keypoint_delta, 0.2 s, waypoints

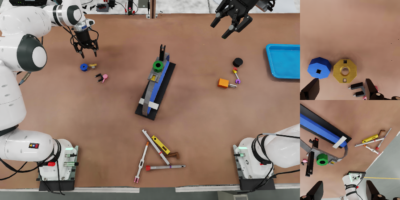R 265 549 497, -52 77 -38, 40 -17 -90, 69. L -383 966 670, 7 90 -43, 99 0 15, 74. Camera 1046, 0 93 36, 100 0 0

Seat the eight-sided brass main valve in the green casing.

R499500502499501505502500497 L501506495505500500497500499
